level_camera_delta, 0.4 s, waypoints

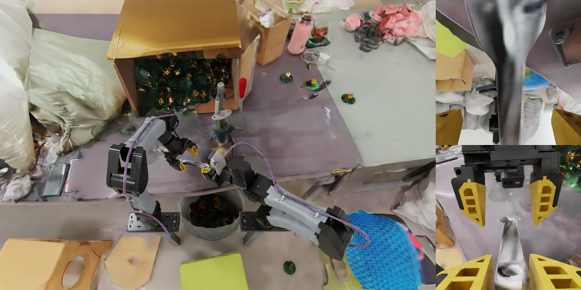R -35 822 366, -78 40 47, 52 0 86, 24. L -108 861 407, 54 79 -30, 51 -2 86, 65. Camera 1002, 1 87 49, 100 -1 0

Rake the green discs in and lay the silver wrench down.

R501491501501499501476 L497500500500500500502
